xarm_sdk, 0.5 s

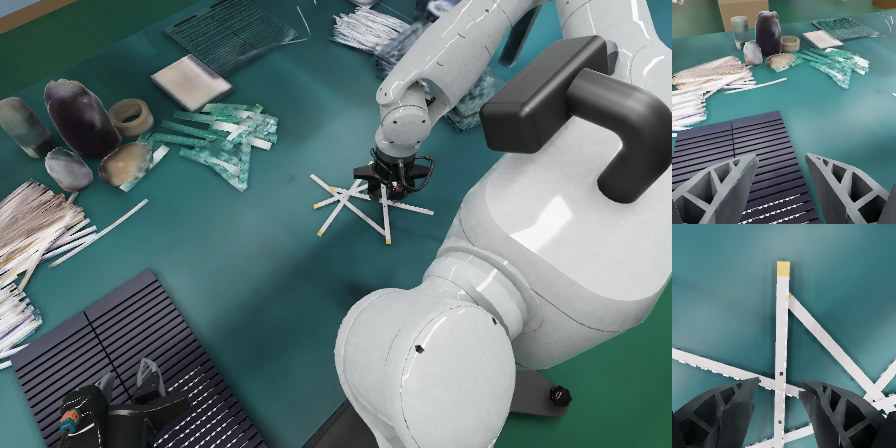R 278 -134 51, 0 1 -100, 70 72 1, 36. L 250 416 256, 76 -30 -58, -36 -93 0, 35. Camera -9 310 798, 36 -36 -86, -71 -71 0
right.set_servo_cartesian([278.3, -134.1, 50.7, 179.6, -0.7, 136.0])
right.set_gripper_position(385)
left.set_servo_cartesian([249.7, 416.3, 255.7, 179.6, -54.3, -21.1])
left.set_gripper_position(379)

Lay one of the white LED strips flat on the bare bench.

right.set_servo_cartesian([275.8, -133.4, 29.1, 179.8, -1.1, 135.6])
right.set_gripper_position(196)
left.set_servo_cartesian([249.4, 416.3, 255.4, 179.6, -54.2, -21.1])
left.set_gripper_position(193)
